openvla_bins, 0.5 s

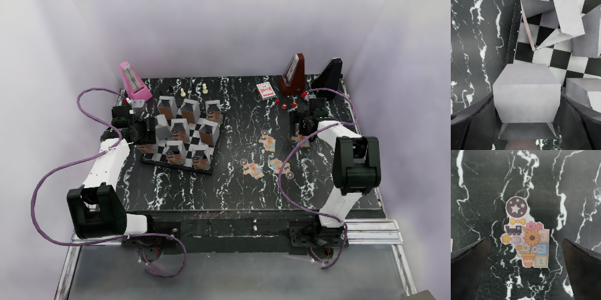R 328 -86 1067, 0 -17 99, 100 -6 -1, 87. L -311 -51 970, 1 -21 98, 100 -1 -1, 62. Camera 956, -3 -48 -88

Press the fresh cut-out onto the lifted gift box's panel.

128 128 128 128 128 128 254 129 136 143 114 130 127 166
